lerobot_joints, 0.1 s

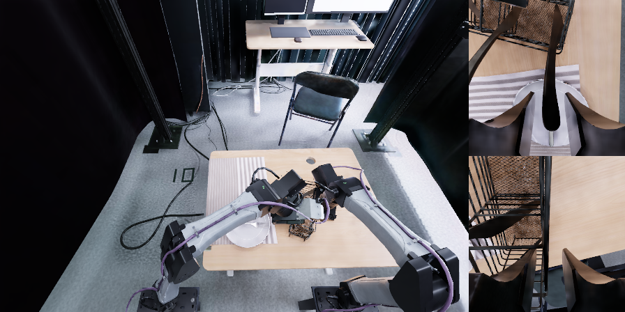R joints 15 84 68 -62 8 35, 257 -245 121, 22 -9 -97, -35 -94 0, 30. L joints -59 114 113 -58 14 38, 233 -105 189, 6 -54 -84, -98 13 -15, 34. Camera -42 60 878, 62 1 -78, 0 -100 -2
{"right_j1.pos": 14.9, "right_j2.pos": 84.5, "right_j3.pos": 67.6, "right_j4.pos": -61.9, "right_j5.pos": 8.0, "right_j6.pos": 34.9, "right_grip.pos": 35, "left_j1.pos": -58.7, "left_j2.pos": 114.3, "left_j3.pos": 113.4, "left_j4.pos": -58.4, "left_j5.pos": 13.5, "left_j6.pos": 37.7, "left_grip.pos": 39}

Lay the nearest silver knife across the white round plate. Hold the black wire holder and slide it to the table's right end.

{"right_j1.pos": 14.9, "right_j2.pos": 84.5, "right_j3.pos": 67.6, "right_j4.pos": -61.9, "right_j5.pos": 8.0, "right_j6.pos": 34.9, "right_grip.pos": 0, "left_j1.pos": -58.7, "left_j2.pos": 114.3, "left_j3.pos": 113.4, "left_j4.pos": -58.4, "left_j5.pos": 13.5, "left_j6.pos": 37.7, "left_grip.pos": 0}
